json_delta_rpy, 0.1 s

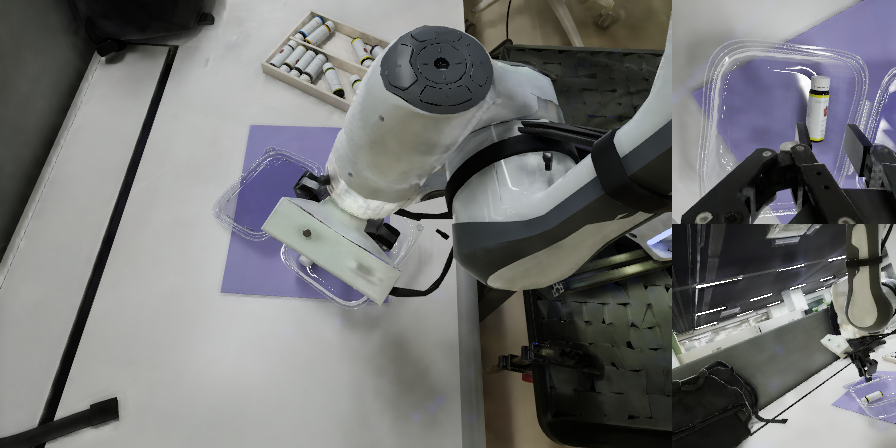R 451 92 122, 22 -10 -97, 86 -44 25, 33. Camera 422 350 668, 4 -44 -90, -100 -7 -1

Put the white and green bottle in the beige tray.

{"arm": {"position": {"x": 1.3, "y": -2.7, "z": -5.7}, "rotation": {"roll": -0.3, "pitch": 0.1, "yaw": 0.4}, "grip": 0.38}}
